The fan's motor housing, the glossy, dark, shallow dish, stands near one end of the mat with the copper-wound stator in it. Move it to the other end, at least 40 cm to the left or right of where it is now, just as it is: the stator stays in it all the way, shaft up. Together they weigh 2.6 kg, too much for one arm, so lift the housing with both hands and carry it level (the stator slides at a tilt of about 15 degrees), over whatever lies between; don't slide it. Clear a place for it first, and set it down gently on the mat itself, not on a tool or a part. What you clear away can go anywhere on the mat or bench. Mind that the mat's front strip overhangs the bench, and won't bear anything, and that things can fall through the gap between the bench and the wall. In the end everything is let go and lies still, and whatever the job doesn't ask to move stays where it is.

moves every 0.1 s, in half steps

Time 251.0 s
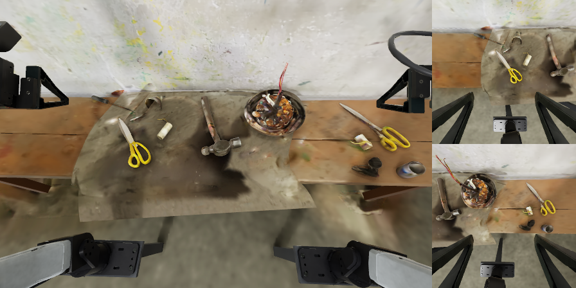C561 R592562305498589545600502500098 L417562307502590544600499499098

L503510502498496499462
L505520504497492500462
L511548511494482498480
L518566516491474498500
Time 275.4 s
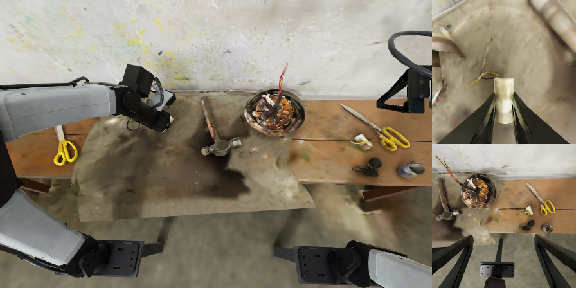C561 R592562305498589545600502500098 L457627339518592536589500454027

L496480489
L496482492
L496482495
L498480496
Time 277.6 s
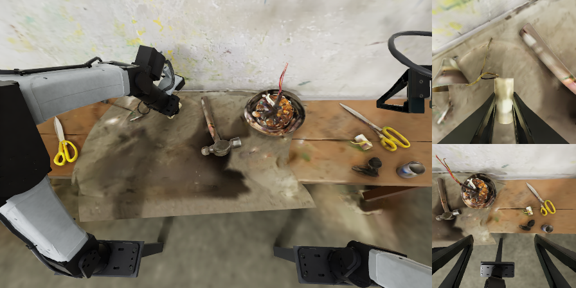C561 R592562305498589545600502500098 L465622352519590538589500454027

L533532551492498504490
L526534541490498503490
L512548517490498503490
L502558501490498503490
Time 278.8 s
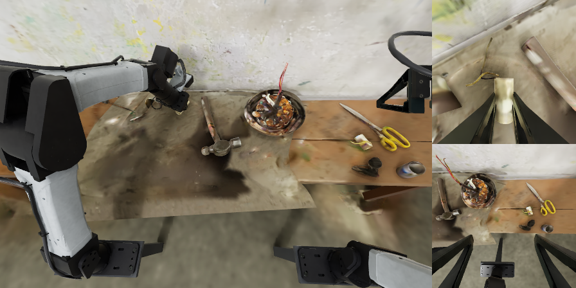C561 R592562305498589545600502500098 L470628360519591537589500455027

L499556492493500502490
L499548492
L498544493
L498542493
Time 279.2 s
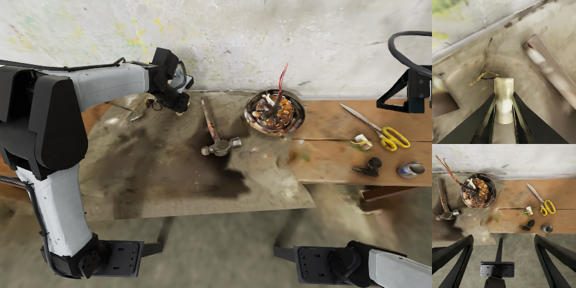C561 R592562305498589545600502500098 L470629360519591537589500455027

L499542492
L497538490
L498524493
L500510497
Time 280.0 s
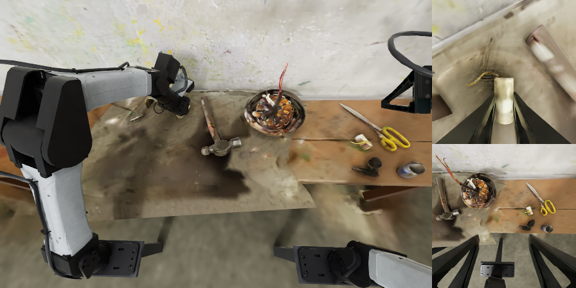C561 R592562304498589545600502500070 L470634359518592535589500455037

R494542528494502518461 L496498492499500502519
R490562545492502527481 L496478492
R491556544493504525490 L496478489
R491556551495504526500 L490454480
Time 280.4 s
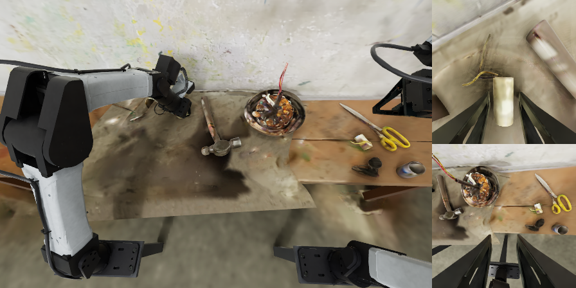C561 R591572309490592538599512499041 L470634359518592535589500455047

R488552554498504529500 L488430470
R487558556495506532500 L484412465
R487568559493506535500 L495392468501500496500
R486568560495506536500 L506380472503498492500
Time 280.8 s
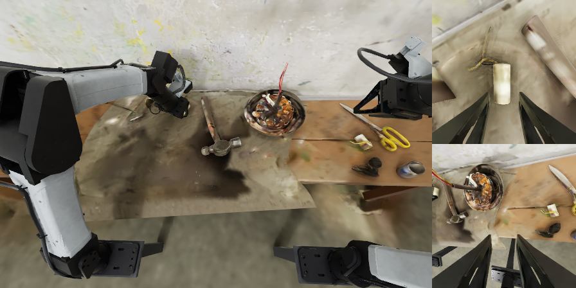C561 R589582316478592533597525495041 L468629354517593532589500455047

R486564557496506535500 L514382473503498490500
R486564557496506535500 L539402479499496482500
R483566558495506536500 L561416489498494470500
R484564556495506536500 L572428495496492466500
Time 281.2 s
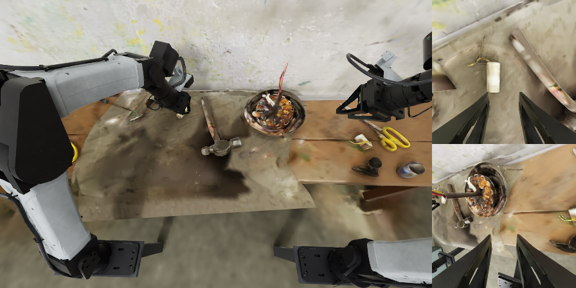C561 R588593324465589529592539491041 L473621351522593531590493457047

R484568556492506537500 L582438495494490462500
R484568556493506538500 L588448498492490461500
R484562553493506538500 L587460499491490463500
R485556555495506536500 L593468501489490461500
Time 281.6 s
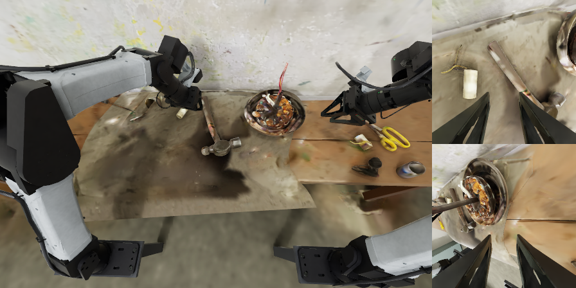C561 R586607331452584524584552484041 L485618350534590528590478462047

R487550556496506535500 L598468505489488459500
R488536551499506530500 L589462509492490461500
R491524541500506526500 L595456511494490459500
R491512531501504521500 L599454513493488457500
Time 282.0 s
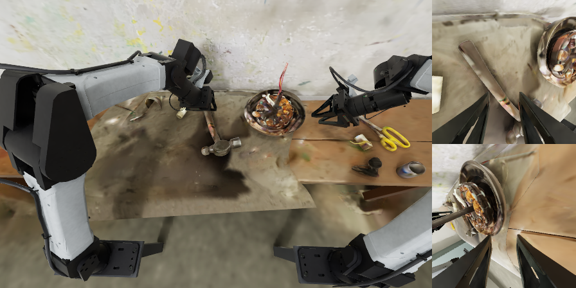C561 R585615336442579522576561480041 L498619349546586524587462470047

R495504526502504517500 L591454513496490459500
R498500519501502511500 L594454512495490458500
R499498512500502510500 L591452513495490458500
R498496509501502508500 L589452516496490459500
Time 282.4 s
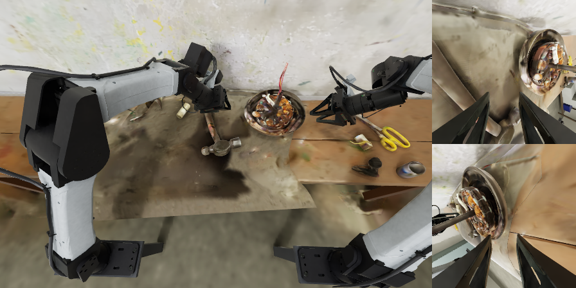C561 R584616339440577523574564480041 L511619349557579522582447477047

R498496506499502507500 L566452516499494469500
R499498504499502507500 L556456516501496473500
R499498504499502507500 L551460516502496474500
R499498504499502507500 L546464516502496474500
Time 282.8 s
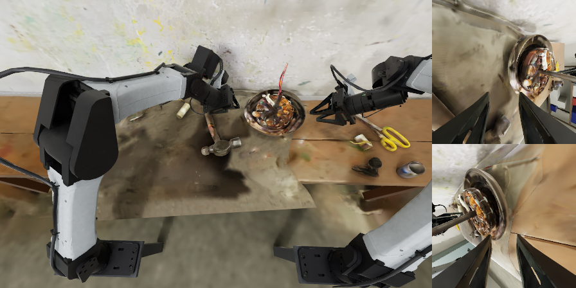C561 R584615339439576523573565480041 L518619350564574523577439483047

L544468512503498477500
L538470509503500480500
L528472506502500484500
L521478506504502488500
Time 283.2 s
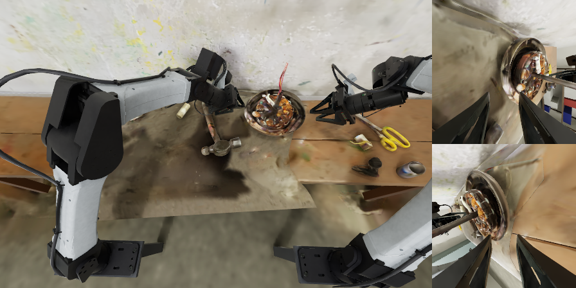C561 R584615340438574524572567480041 L522619350568570523573434485047

L515484507503502490500
L512490504503502492500
L510496503503502492500
L510492500502504494500
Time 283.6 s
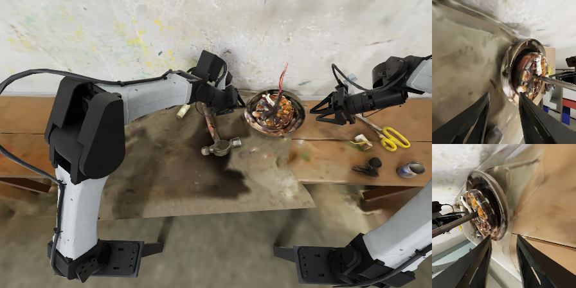C561 R584615340438574524572567480041 L523620351568569524573433485047

L509486502505504494500
L509480502505504494500
L510476503505504494500
L509476502505504494500
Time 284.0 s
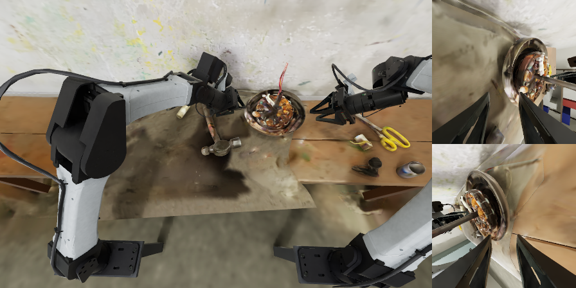C561 R584615340438574524572567480041 L523621351569569524573433485047

L509476502505504494500
L509476502505504494500
L506478502504502495500
L504482501
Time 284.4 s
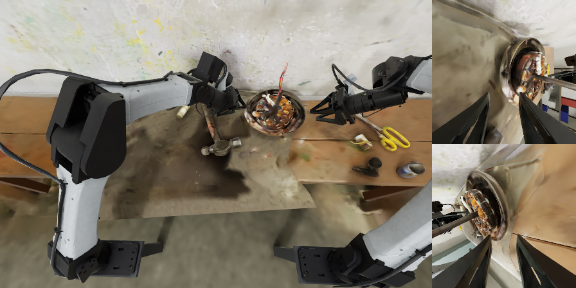C561 R584615340438574524572567480041 L524621351570568523571432484047

L503482502
L503484502
L500484503
L500484503
L500486503
L500486503
L500486503
L500486503
L500486503
L500488503
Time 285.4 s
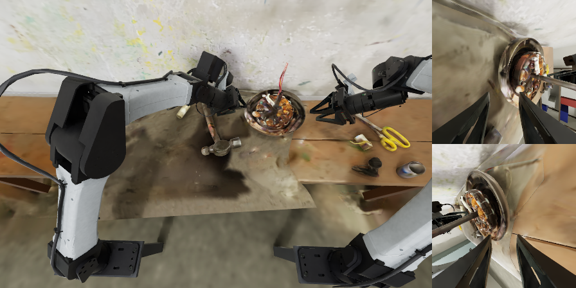C561 R584615340438574524572567480041 L524620351570567523571431484047

L500490503
L500496503
hold
hold
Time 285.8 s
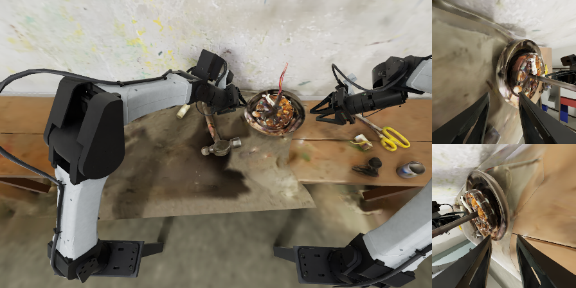C561 R584615340438574524572567480041 L524618351571566524570431483047

hold
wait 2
R492510501 L505514504499500502493
R484518505 L511524506499500502493
R474526508 L519538508
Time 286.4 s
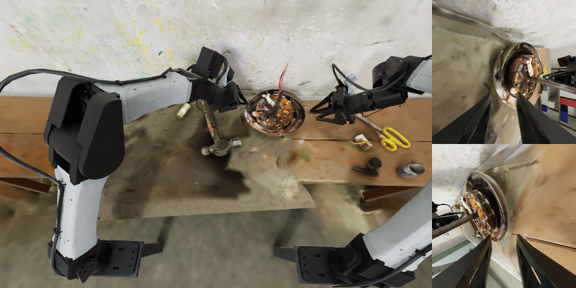C561 R584615340438574525572567479041 L525616352572565525569431481041

R468536508 L524560506
R464538507 L524576506494500505500
R467538507 L522586504492498507500
R471534508 L518584506491498508500
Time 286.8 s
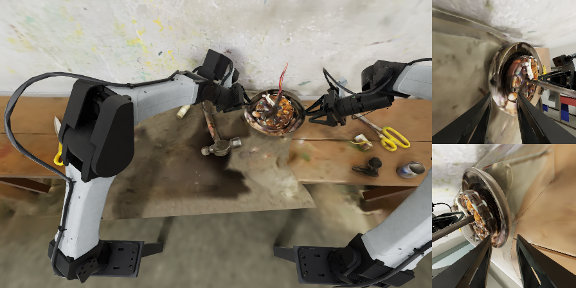C561 R580620341437574524571567479041 L529619353572564525569430479041

R473534509 L518574509492496507500
R478526506 L512562507494496505500
R479526504 L509564502491496505500
R480524502 L509566502491496505500
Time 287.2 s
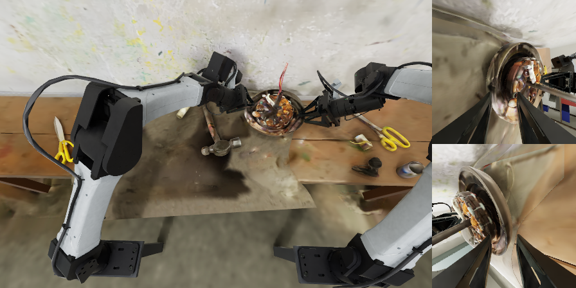C561 R578622343438574524571567479041 L532621354573564525569430479041

R480526502 L510568503492496507500
R480522500 L507568501492496507500
R480522500 L507568501492496507500
R480522500 L510570500491498505500
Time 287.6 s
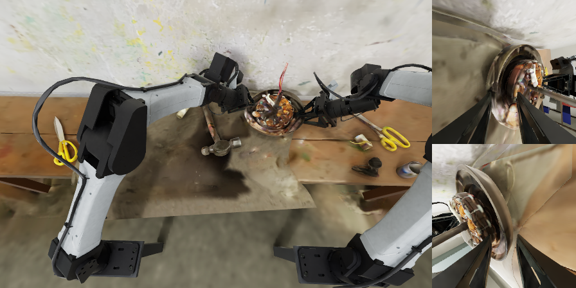C561 R577624343438574525571567479041 L533622356572564526569431479041

R480524500 L514572498491498505500
R481522498 L512572491488500506500
R485518496 L509572485488500506500
R488514496 L508572481488502506500
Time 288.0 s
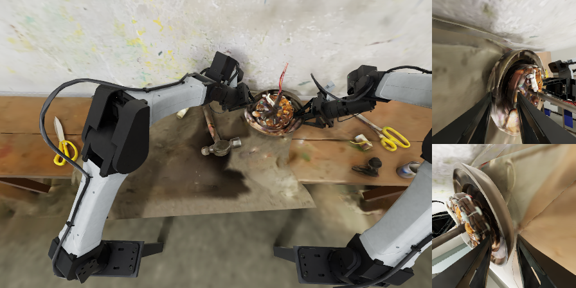C561 R576626344438574525571567479041 L534622358572564528569431479041

R490512497 L509572479486502505500
R489512494 L509572479486502505500
R491510495 L509572479486502505500
R494506498 L507570478486504505500
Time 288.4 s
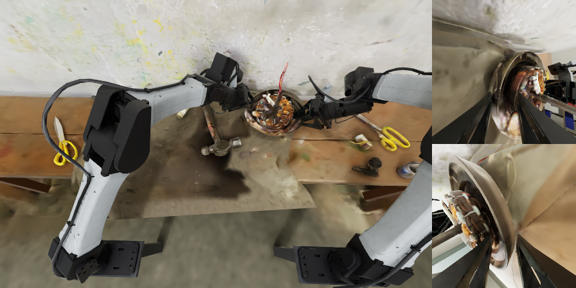C561 R574627343438575524572566479041 L533623359571564530570431480041

L508562473485504506500
L509548469486506505500
L496510489495502504500
R500500500 L500500500500500500500
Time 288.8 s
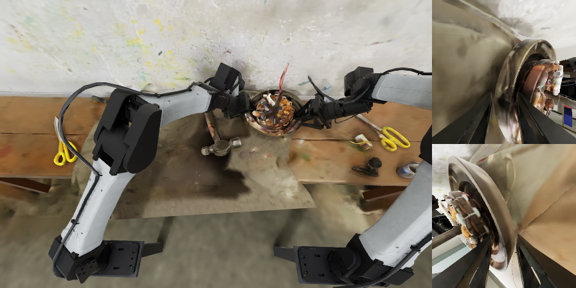C561 R574627343438575524572566479041 L536631356571566525570431482040

hold
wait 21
R499498502501500498460 L498498499500500500460
R498498503501500498460 L500496497500500500460
R496496505502500501480 L493494502502498501477
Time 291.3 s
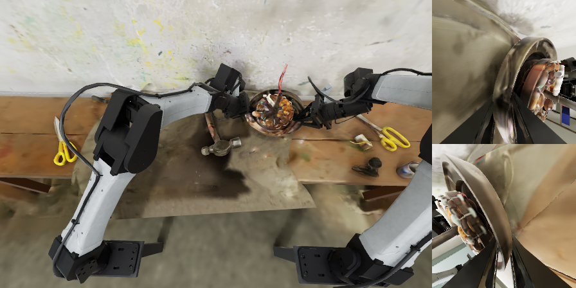C561 R575628343438575523572566478021 L536631355572565524569430482024

R496496505503500500480 L493496502503500502477
R496496505503500500480 L493496502503500502477
R496496505 L493496502
R496488505 L493488502
R496482505 L493480502
R496460505 L495458504
R496438505506500499490 L493436502506500502490
R496414505507500498490 L495410504506500502490
R497390508510500500490 L495386506510500503490
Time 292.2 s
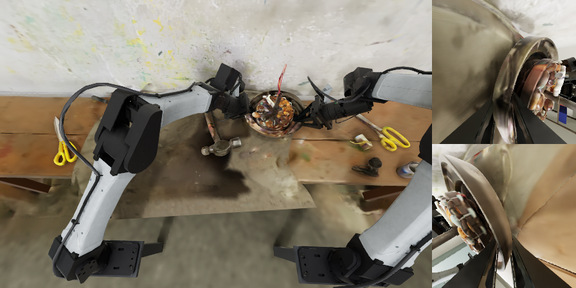C561 R574627341438576520572565475021 L536631353571567520570430486024

R497372510516500499490 L496364512516500502490
R498352522523500500490 L498340522526500500490
R500356533530500501490 L500342533532498497490
R501360541536498500490 L500344543538498494490
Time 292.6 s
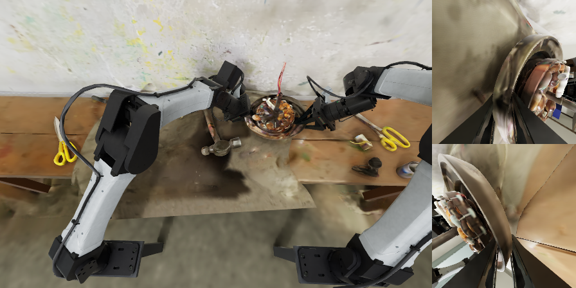C561 R574625337439578512572562468021 L535631349569572512572431493025

R500366548540500501490 L502346550543498490490
R500370548543500500490 L501348551545498492490
R499372550544500502490 L501348554545498492490
R499372550544500502490 L501348554545498492490
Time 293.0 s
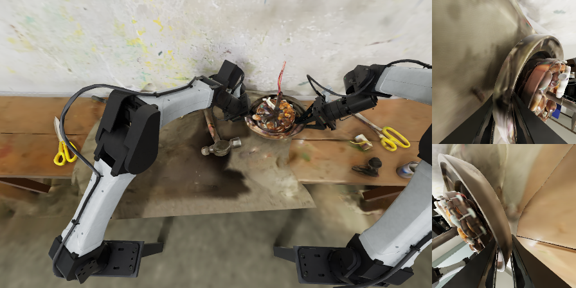C561 R574625337439578511572561468021 L535630349569572512573432493025

R500374548542500502490 L501352551545498492490
R501382541540500501490 L503362545543500490490
R498392532533500503490 L501374534535500491490
R497410520526502502490 L500392523526502492490
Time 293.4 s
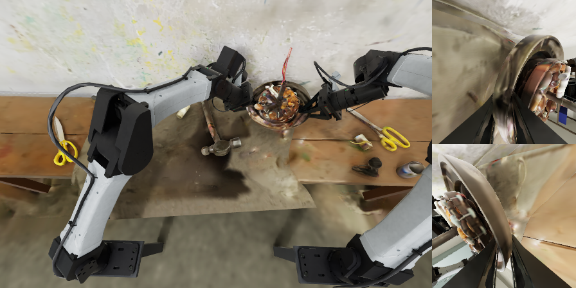C561 R574613342440577521574564477021 L536618354569569522572432485025

R496438512516500502490 L501424516518502494490
R496464505509502505490 L501452506511502493490
R497478500504502505490 L502468501506502495490
R496482499504502505490 L500470500505504494490
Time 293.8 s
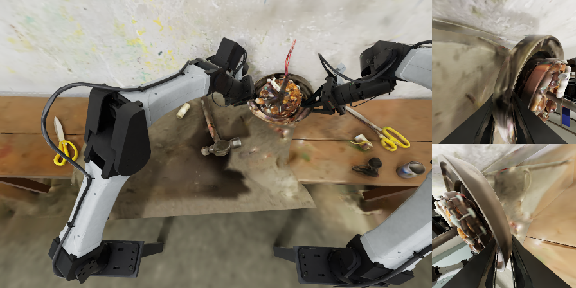C561 R574610343440576524574565480021 L536614355569568525572433483025

R494482501 L500470500505504494490
R494482501 L500470500505504494490
R494482501 L502472501505502494490
R496482502 L503472500505504494490
R496484502 L504476501505504494490
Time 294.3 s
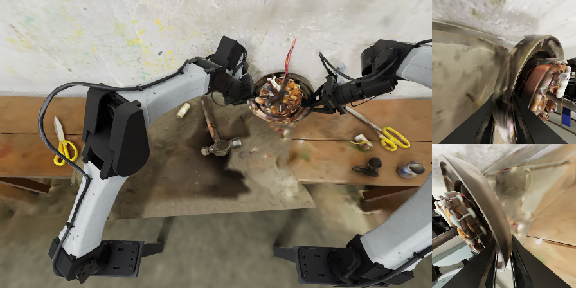C561 R574609343440576524574565480021 L535613355569568526572433482025

R497490500 L506482499505504494490
L506490499504502495490
L508496499
R499504502 L507498501
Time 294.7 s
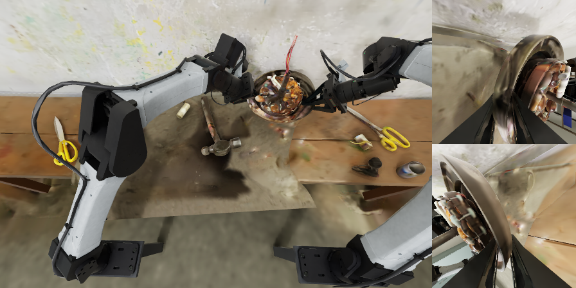C561 R574607343439575525574565481021 L535611355569567527572433481025

R502504501 L507498501
R494504501 L500498500
R487504497 L494498498
R472504496 L478496496
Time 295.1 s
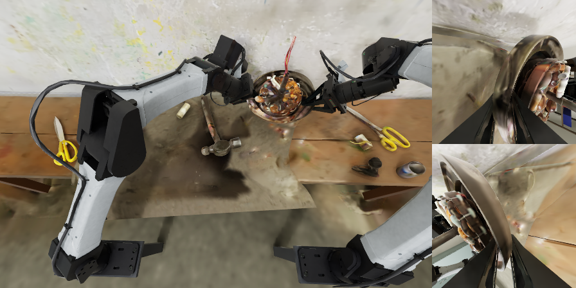C561 R573607343439575525573565481021 L534611355570566527571433481025

R459502494 L466494491
R438498492 L447488487
R425494492 L433484486
R417492493 L423484485501504496490
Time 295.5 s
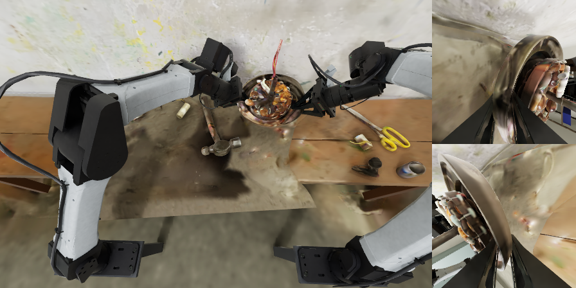C561 R565608340438575523572566480021 L527612352569567526572433482025

R415494495 L420486489
R436498501504504495490 L442488493502502494490
R438502502505504494490 L442492493
R435508502505504491490 L439494493
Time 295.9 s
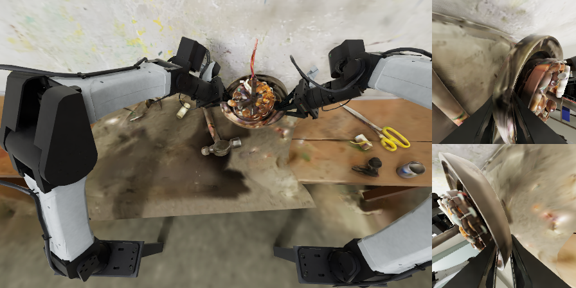C561 R550606337435573522570568480021 L511610350570567525572433481025

R446510501505506491490 L445496495
R439508503506506489490 L443494491
R434508504506506489490 L438492495
R444508507509508489490 L447492497
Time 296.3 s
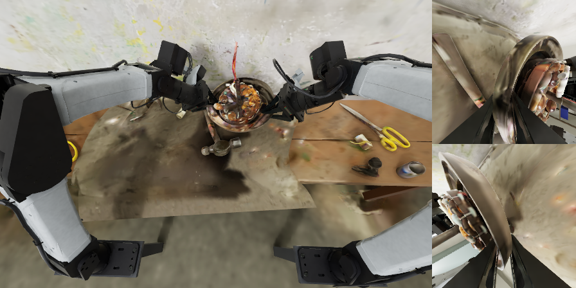C561 R539606334435573520570568479021 L500611347570567524571432483025

R437508506509508489490 L441490497504502495490
R434510507509508489490 L437490496
R443510509509508489490 L444492497
R434512507510506487490 L437494494
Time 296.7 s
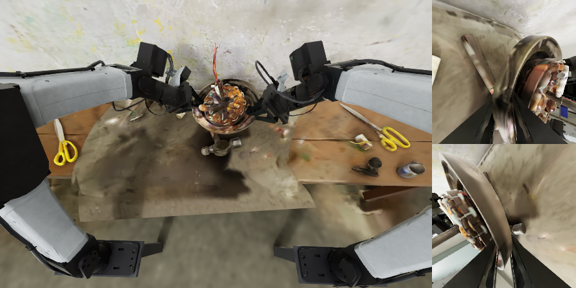C561 R527606332435573520570568478020 L489610345570567524571432483025

R429514506510506487490 L432494493
R441514507511508486490 L444494494
R434516510511508486490 L437494494
R429516510513508487490 L432492496
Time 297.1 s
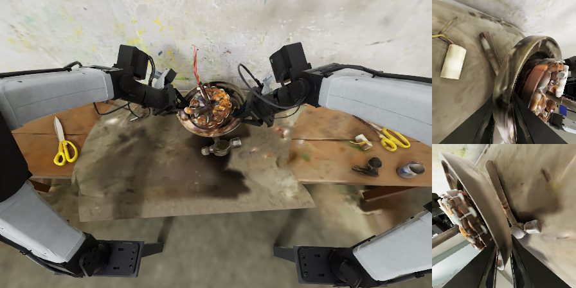C561 R518605329435573519570568477020 L479610342570567524571432483025

R438516515513506487490 L440494499
R431518514514506485490 L433494498
R425518518514506485490 L426494501
R432520523514506485490 L434494504
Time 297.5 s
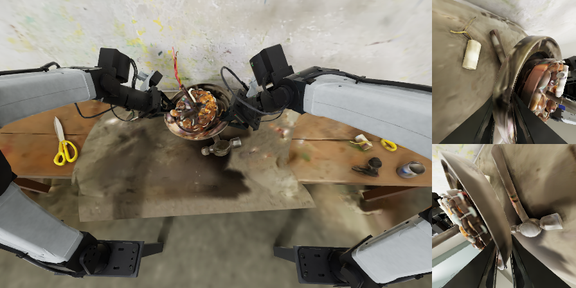C561 R506604325435574519570567476020 L468609339572566523570431482025

R422526525515506487490 L424496504504498498490
R418530525515506487490 L418500502
R428532525514506485490 L428502502
R422532523514506485490 L423502498
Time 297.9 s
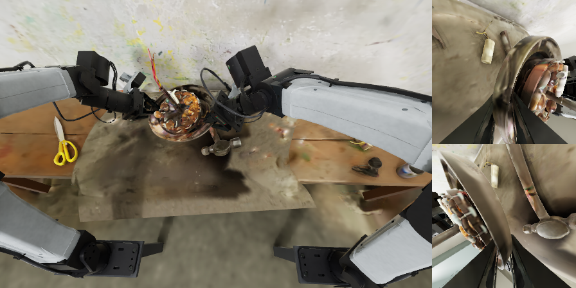C561 R494604324435574518570567477020 L456609337571566523570431482025

R417530522514508485490 L418500497501500498490
R427530522517508485490 L429498500
R421530520517508485490 L424496499
R420528521517510485490 L422494503
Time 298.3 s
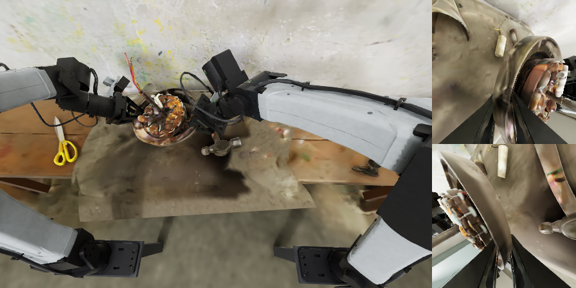C561 R482604321434574515570567477020 L444609334571567523570431485025

R428528528518510484490 L431492510504504498490
R424532527518512484490 L428496508505504496490
R423538521516514482490 L428506505502506494490
R437544519515514481490 L442514506498508493490
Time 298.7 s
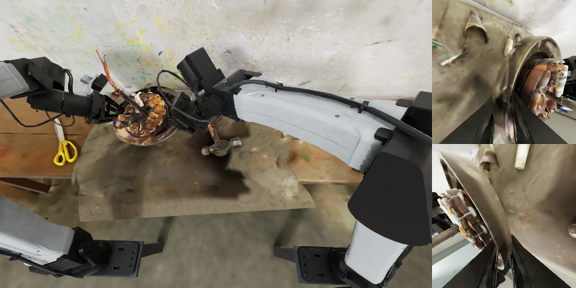C561 R470602320433572516569569479020 L431606333569567526572432484025

R438560518513516480490 L445530503498508493490
R444572517513514480490 L448540502496508492490
R456590521512514479490 L459558504496506492490
R468604525512514481490 L474572508496508492490
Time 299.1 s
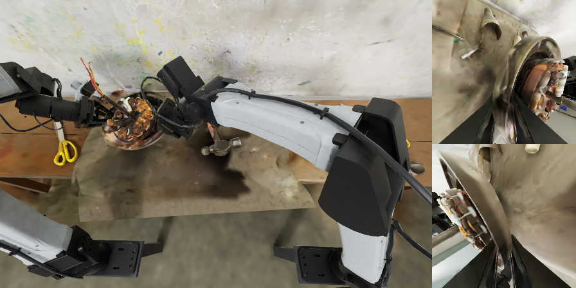C561 R461606318433573514570568477020 L422611331570568524572432485025

R486610527512514481490 L490578510495506494490
R497614530513514480490 L499582512495506491490
R502610530513512480490 L501578511496504492490
R504608528513512480490 L504574508496504492490
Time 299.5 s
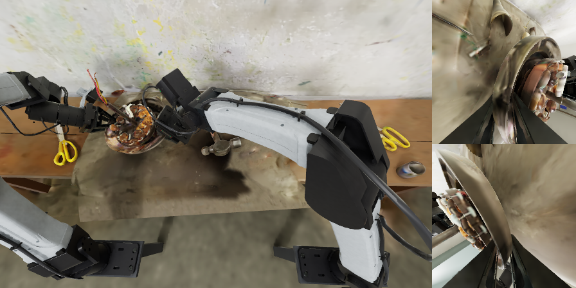C561 R459614319434574513570567475021 L421619332570568522571431485025

R505602526515512481490 L505568506496502492490
R506596525516512482490 L506562505496502492490
R506592525516512482490 L506560505496502492490
R506592525516512482490 L506560505496502492490
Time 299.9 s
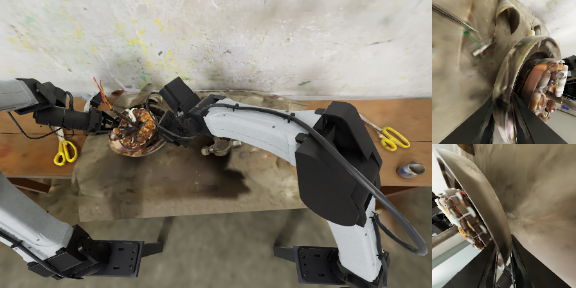C561 R459619319434574513570567475021 L420623332570568523572432485025

R507594523515512481490 L508562503495502491490
R509594525516512482490 L508562503495502491490
R509594525516512482490 L508562503495502491490
R509592525516512482490 L507562501495502491490
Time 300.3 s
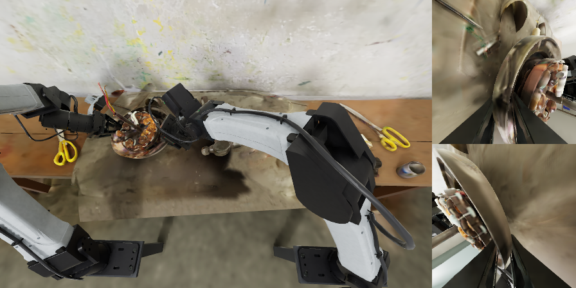C561 R459623319434574513570567475021 L420628332569568522572432485025

R510584523515512481490 L507554501495502491490
R510582523515510481490 L507552501496502489490
R510582523516510482490 L508550499496502489490
R510582523516510482490 L508552499495502491490
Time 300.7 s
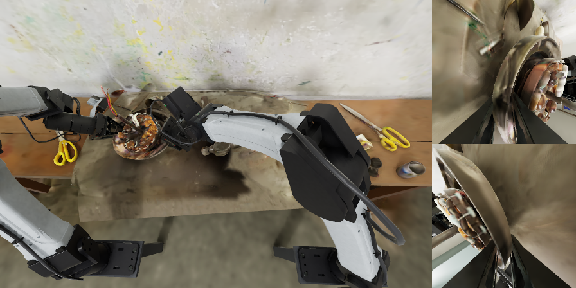C561 R459626319434574513570567475021 L420630332569568522572432485025

R511584521516510482490 L511554499495502491490
R511584521516510482490 L510552497495502491490
R511578521516510482490 L510548497495502491490
R511576521516510482490 L510546497495500491490
